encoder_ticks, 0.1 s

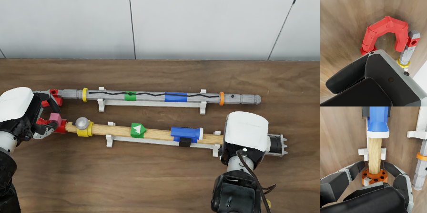R joints -20 13 0 -12 -115 11 51, 480 -142 29, 15 -2 -99, 99 -8 15, 37, tips -5 128 181, -7 183 178, -16 123 109, -30 128 112, -51 130 118. L joints -26 11 19 -7 63 4 -54, 514 246 70, 10 -52 -85, 98 -11 18, 19, tips 45 142 166, 43 178 162, 39 129 100, 54 130 101, 76 130 103. Camera 150 8 844, 46 0 -89, 1 -100 0
1820,2197,2045,1916,741,2176,2630,37,-5,128,181,-7,183,178,-16,123,109,-30,128,112,-51,130,118,1756,2172,2263,1972,2770,2093,1435,19,45,142,166,43,178,162,39,129,100,54,130,101,76,130,103

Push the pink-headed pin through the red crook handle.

1812,2197,2045,1901,737,2170,2653,44,-5,128,181,-7,183,178,-16,124,109,-30,128,112,-51,130,118,1759,2172,2264,1974,2769,2091,1438,42,48,135,168,45,187,164,39,129,100,54,130,101,76,130,103
